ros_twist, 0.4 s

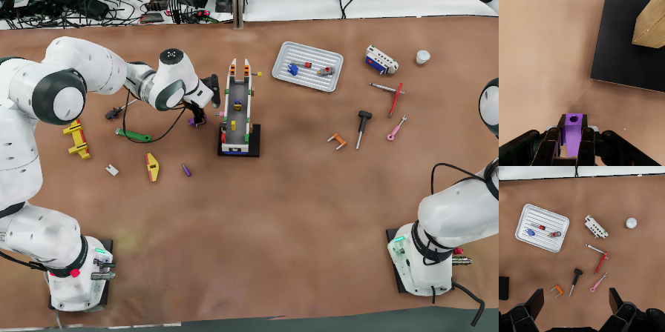R 592 -483 470, 8 3 -100, 0 -100 -3, 87. L 498 155 29, 3 -15 -99, -99 -11 -1, 23. Camera -271 20 1221, 43 -2 -90, -4 -100 0

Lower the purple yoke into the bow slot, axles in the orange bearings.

right_twist: {linear: {x: -0.009, y: 0.010, z: 0.093}, angular: {x: -0.40, y: -0.15, z: 0.52}}
right_gripper: {position: 0.035}
left_twist: {linear: {x: 0.000, y: 0.003, z: 0.086}, angular: {x: -0.01, y: 0.02, z: 0.02}}
left_gripper: {position: 0.000}
